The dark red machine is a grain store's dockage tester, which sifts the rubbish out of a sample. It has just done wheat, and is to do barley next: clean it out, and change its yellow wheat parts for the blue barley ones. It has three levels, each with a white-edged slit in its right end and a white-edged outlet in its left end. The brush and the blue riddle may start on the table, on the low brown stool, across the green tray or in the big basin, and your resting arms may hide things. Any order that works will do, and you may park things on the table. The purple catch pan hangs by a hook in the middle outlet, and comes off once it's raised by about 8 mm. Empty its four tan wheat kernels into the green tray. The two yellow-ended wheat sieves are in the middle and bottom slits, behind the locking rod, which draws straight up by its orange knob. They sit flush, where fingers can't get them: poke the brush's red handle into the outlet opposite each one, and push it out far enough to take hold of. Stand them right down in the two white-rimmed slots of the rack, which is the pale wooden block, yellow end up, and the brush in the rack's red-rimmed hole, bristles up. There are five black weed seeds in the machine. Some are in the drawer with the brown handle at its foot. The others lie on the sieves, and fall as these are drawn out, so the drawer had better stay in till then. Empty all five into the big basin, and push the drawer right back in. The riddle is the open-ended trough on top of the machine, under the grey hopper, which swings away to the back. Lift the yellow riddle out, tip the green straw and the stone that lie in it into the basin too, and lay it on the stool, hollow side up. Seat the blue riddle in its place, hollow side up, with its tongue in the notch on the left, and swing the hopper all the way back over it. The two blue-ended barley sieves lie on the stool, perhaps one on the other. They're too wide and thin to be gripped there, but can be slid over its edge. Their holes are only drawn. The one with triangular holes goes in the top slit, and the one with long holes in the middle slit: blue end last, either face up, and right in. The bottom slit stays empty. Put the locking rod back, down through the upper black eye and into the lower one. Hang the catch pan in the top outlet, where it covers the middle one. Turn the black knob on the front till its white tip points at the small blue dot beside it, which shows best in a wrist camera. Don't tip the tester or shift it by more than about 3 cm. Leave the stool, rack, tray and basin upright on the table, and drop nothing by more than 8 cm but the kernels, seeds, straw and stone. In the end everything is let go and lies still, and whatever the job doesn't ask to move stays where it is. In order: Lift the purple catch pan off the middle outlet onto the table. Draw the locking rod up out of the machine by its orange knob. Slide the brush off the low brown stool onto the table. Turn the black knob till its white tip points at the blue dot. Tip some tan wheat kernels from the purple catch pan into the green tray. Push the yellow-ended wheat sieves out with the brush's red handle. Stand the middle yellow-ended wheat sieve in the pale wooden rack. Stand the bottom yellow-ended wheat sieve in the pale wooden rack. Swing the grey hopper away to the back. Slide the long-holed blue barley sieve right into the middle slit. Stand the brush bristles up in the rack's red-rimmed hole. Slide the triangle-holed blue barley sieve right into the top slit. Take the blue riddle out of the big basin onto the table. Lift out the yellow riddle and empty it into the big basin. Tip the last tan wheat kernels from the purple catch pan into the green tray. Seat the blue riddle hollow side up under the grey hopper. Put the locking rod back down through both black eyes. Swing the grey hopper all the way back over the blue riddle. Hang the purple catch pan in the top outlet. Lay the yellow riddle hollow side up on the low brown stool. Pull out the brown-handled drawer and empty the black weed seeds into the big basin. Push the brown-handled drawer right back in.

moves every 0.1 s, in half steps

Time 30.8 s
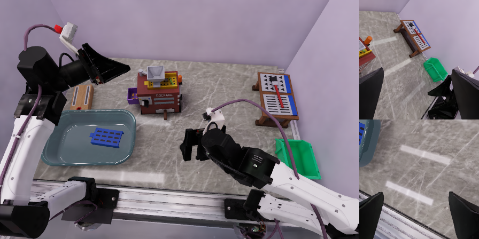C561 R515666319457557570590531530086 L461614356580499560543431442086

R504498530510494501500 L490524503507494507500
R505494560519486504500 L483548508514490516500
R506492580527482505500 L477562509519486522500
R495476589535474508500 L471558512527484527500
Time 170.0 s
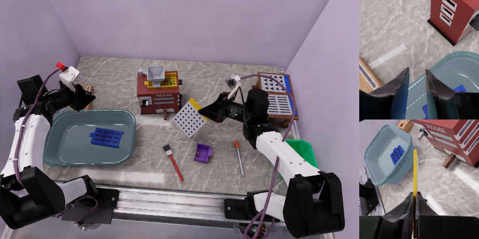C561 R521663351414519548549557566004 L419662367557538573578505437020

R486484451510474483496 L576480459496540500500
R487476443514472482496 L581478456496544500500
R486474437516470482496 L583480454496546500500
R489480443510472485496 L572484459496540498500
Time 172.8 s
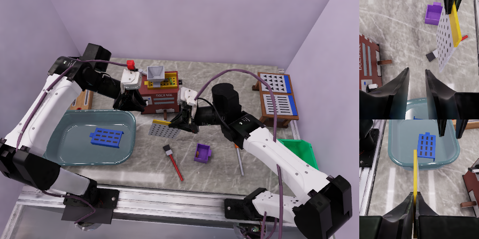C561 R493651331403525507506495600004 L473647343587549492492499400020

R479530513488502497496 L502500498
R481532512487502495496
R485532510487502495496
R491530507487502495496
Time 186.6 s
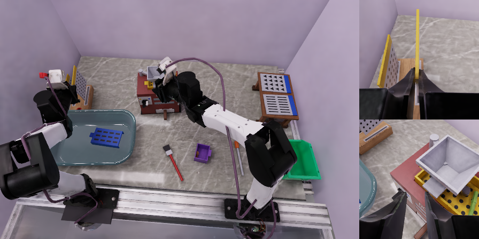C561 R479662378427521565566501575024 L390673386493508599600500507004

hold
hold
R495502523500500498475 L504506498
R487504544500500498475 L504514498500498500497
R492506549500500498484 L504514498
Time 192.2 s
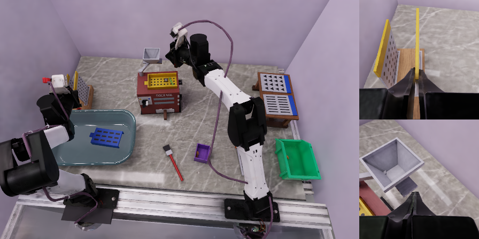C561 R488659420426520564566499575000 L390679384492512599600499508004

R500516502
R500514502
R500514502
R500514502
R500514502
R500514502
R500510500
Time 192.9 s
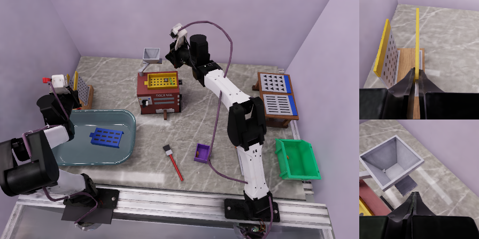C561 R488661420426521564566500575000 L390679384492512599600499508004

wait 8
R500496500
R500496500
R500496500
R529494490498508500540 L502500502498500500497
R558490481496516498540 L503500506
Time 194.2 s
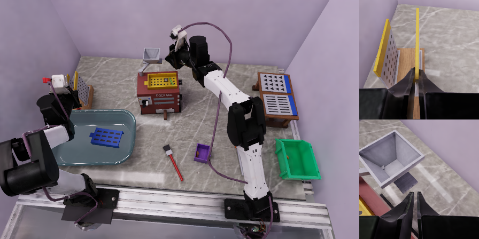C561 R489665419427524564566502575021 L390679384492512599600499508004

R581482472494522499533 L505500509494500499497
R574440479502522502500 L505500509494500499497
R578412481508524503500 L503502512492500499497
R578420477506524503500 L501502510490500499497
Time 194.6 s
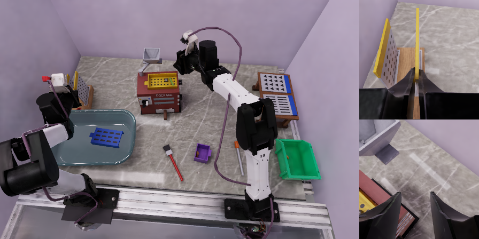C561 R502666416435529570574503567039 L389679385492514599600498508004

R587438467502526504500 L501502512490500499497
R567446474502522504500 L501502510490500501497
R569444474502524504500 L501504510492500501497
R574442475502524504500 L501506510490500503497
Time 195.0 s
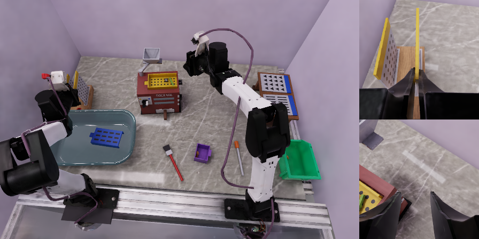C561 R513665412443532576581504559039 L389679386492518598600497509004

R589448469500528502500 L501506512490500503497
R571446473500522502500 L503504512490500503497
R575446473502524502500 L503508512492500503497
R577450471500524502500 L503510512492500503497
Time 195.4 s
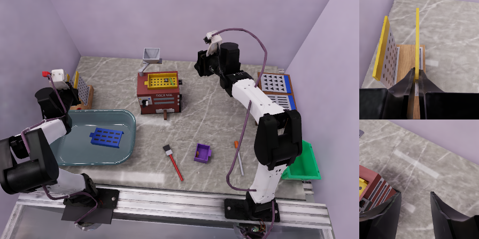C561 R525661408453534581587504549039 L389680387492522597600497509004

R588462463496528500500 L503514512494500503497
R569462470498522502500 L503508512495500505497
R571458469498524502500 L503506512
R575460469498524502500 L503504512497500504497
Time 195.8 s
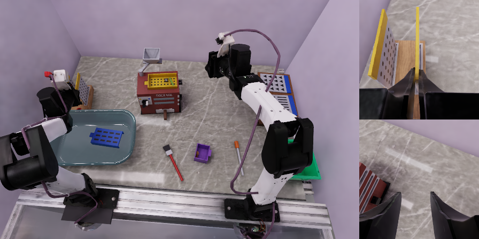C561 R536660404462537585592505539039 L389683387492525596600497509004

R588466463496528500500 L502506514
R571466467498522500500 L502502514
R575464467498524500500 L503496512
R577466467496524500500 L503494512
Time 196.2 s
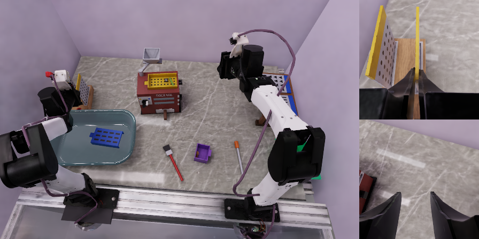C561 R549657400473540588596505528039 L389685388492526596600497509004

R584472462494526501500 L503494512
R568472466496522500500 L503494512
R570472463496524500500 L503494512
R574472463496524500500 L503494510
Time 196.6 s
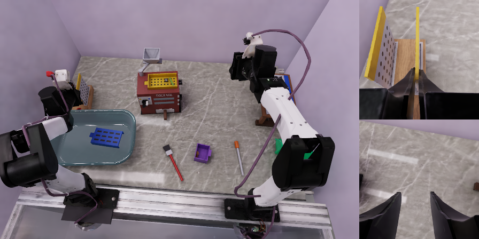C561 R560656396483543589598505517039 L389685388492526596600497509004

R584474460494526499500 L501494508
R568474466496522500500 L501494506
R572474465496524498500 L501494506
R574474463496524498500 L500494504
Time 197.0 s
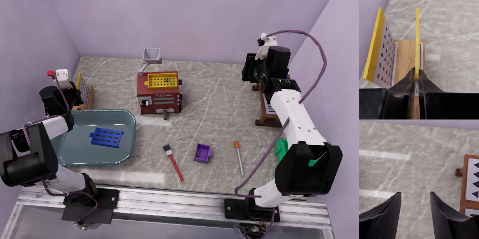C561 R572655392493547588600504505039 L389685389491527596600498510004

R582472460496526498500 L500494504
R566468466498522498500 L500494502
R572464465500522498500 L500494502
R572462465500524498500 L500494502
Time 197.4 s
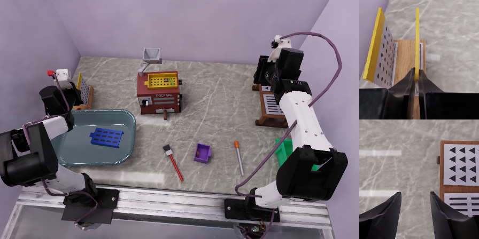C561 R584656387504551586600503494039 L389685389491527596600498510004

R578456464500524498500 L500494502
R565452470502520498500 L500494502
R561446474503520496500 L498494502
R550446478505516495500 L500494502
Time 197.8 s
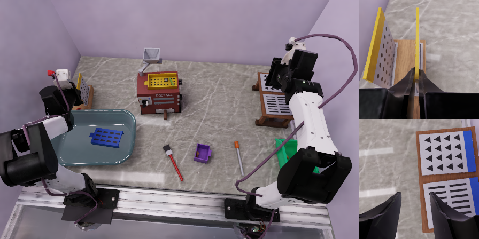C561 R595656383513555582598503483039 L389685389491527596600498509004

R542448479505514495500 L500494502
R538448481505512495500 L498494502
R532448484507510495500 L500494502
R529448486507510495500 L500494502
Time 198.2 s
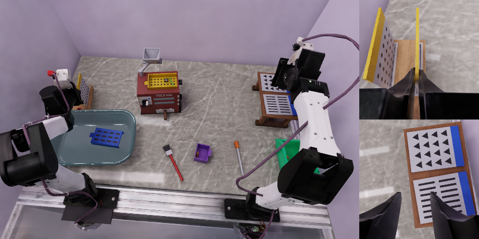C561 R600655380518557581597502477039 L389685389491527596600498509004

R525450489507508495500 L498494502
R521450489507508495500 L498494502
R519450492509506495500 L498494502
R519454492509506495500 L498496502
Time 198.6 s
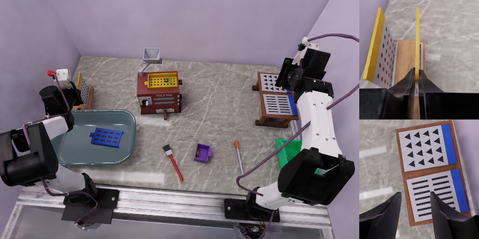C561 R603654379520557579597502474039 L389685389491527596600498509004

R517454494507506495500 L498494502
R511454495509504495500 L498496502
R508454497509502495500 L498496500
R506456499509502495500 L498496500
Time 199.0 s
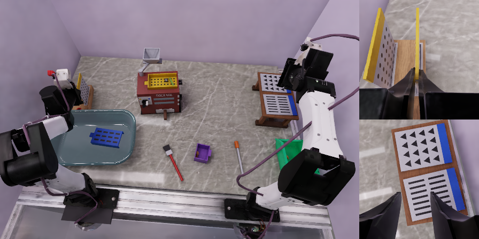C561 R605654378522557579596502473039 L389685389491527596600499509004

R504458500509502495500 L498496500
R502458500509502495500 L498496500
R502458500509502495500 L498496500
R502460500509500495500 L500496500
R500466498508500497500 L500496500
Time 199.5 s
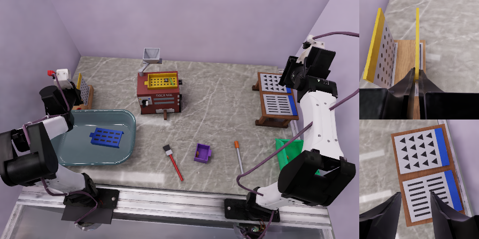C561 R605650378523555580596501472039 L389685389491527596600499509004

R498480498 L500496500
R498494500 L498496500
R498506500 L500496500
R500510502 L500496502
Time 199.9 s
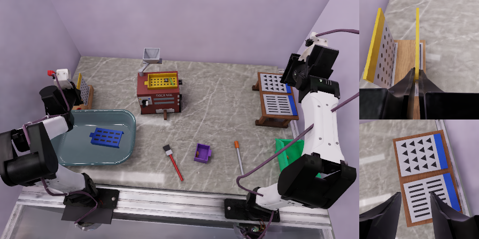C561 R605647378523553582596501472039 L389685389491527596600499509004

R500510502 L500496502
R500508502 L500496500
R500508502 L500496500
R500508502
R500508502
R500508502
R500508502
R516534500490496503500 L500496500500500500517
R530558498481492508500 L500496500500500500517
R542580497475488511500 L500498500500500500515
R548590494471486514500 L502506498
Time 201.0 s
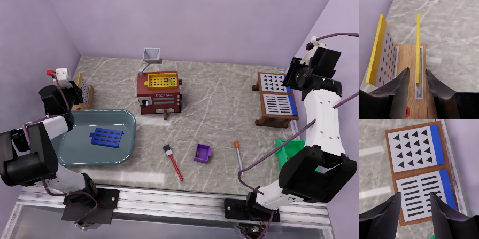C561 R611655378521560577596501473039 L389683389491524597600499509020

R541588493472482515500 L502508496
R534578496474480515500 L502510496494500499500
R532574496476478515500 L502510496
R532578494474478515500 L502510496
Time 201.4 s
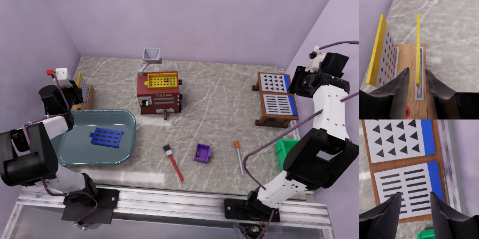C561 R619668377513571569597504478039 L389683389491524597600499509020

R531580490474480517500 L502510496
R527584491474480517500 L502488482
R525588489476482517500 L500466468
R513568490482484514500 L500458468
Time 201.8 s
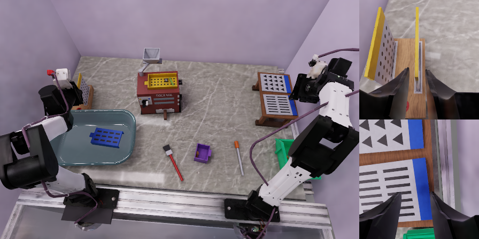C561 R626680376504580560598507483039 L390682387491527596600499509020

R501550492489488509500 L517444460498498498500
R489530495497492506500 L528452450487498495500
R486518500501494506500 L537462443481496492500
R488522497501494506500 L551472437474494489500
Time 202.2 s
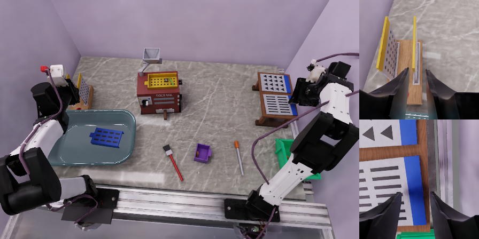C561 R627685376502582557599508485039 L393671381491528596600500509020

R488526497501496506500 L564490432466494488500
R488528497501496506500 L570514425458490485500
R488524497501496506500 L547526438464490486500
R488518499501496506500 L542528434464486484500
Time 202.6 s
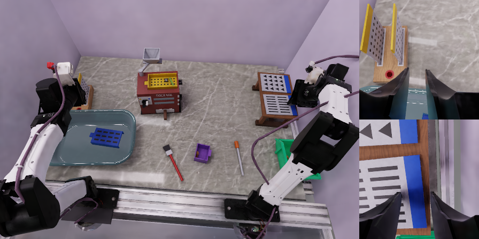C561 R627687375501582557599508486039 L403667373493539592600498508020

R490514499503496506500 L542524432462484484500
R490514499501496506500 L556512427460484485500
R488514497501498506500 L545504442470488487500
R480514498501498506500 L541506437470484487500
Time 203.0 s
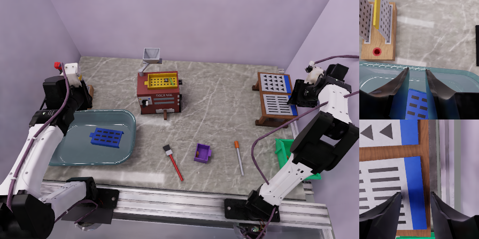C561 R627687376501582558599508486039 L412666366493552585599495511020

R470512500501498506500 L540514431466482488500
R462512499 L553512423460482489500
R463512496497498504500 L545508438471486489500
R455512497495498507500 L541512437469482490500
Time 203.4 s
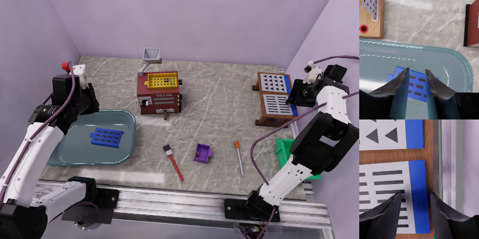C561 R626687377501580560599508488039 L421665358495563577599493513020

R453512494493500507500 L540520435465478490500
R450512490491500507500 L554518429461478491500
R446514488491502507500 L569522433459480491500
R442514489491502507500 L565534434455478491500
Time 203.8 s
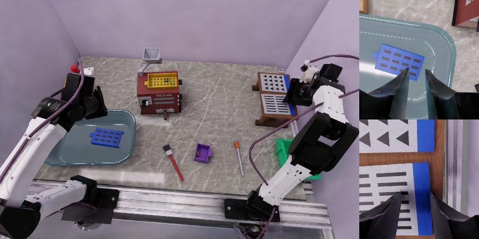C561 R622687378501580561599508489039 L432664350496574568598490516020

R444514487491502507500 L559540435453476494500
R444514487491502507500 L559544440455476493500
R446514486491502507500 L564544444455476495500
R446514484491502507500 L564544448457476495500
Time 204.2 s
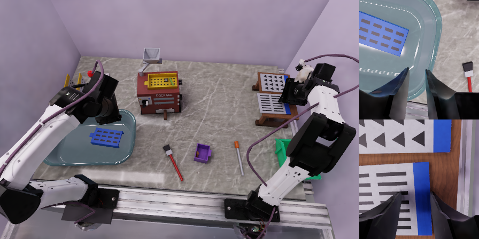C561 R618687379500579561599508489039 L444668343497586552597490522020

R446514484489502507500 L567548456457478495500
R448514484489502507500 L570552459459478495500
R448514484489502507500 L574554461459480493500
R457514481489504507500 L552542467467482494500
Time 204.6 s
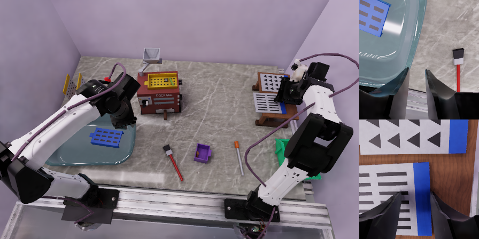C561 R613687380500579561599508489039 L455674339497593536595491529020

R463512480491504505500 L555542469467484494500
R471512479491504505500 L559542471467484494500
R475514479491502505500 L575550469463486494500
R475514479489502505500 L559546471467488496500
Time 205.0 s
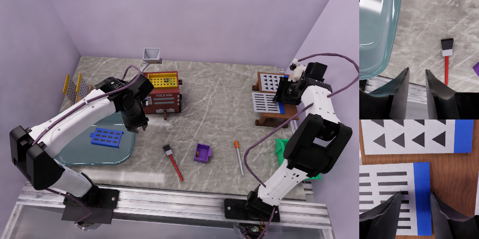C561 R612687380500579561599508489039 L465679338500597525594491533020

R479506478489502505500 L557548469465486496500
R485498478489502505500 L559544471465486496500
R493492479491502505500 L573546469463486494500
R496490480493502505500 L557544469468488498500
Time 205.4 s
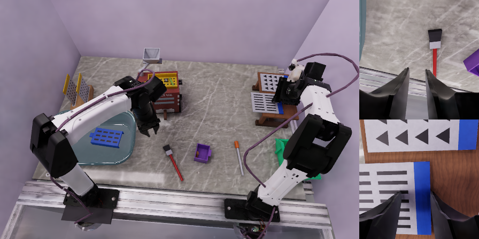C561 R611687379500580560599509488039 L476684336504599512593492537020

R500484482493502505500 L556546465466488498500
R504476483495502505500 L561542469465486496500
R506470485494502503500 L575544471461488495500
R509468493 L557542469466490498500
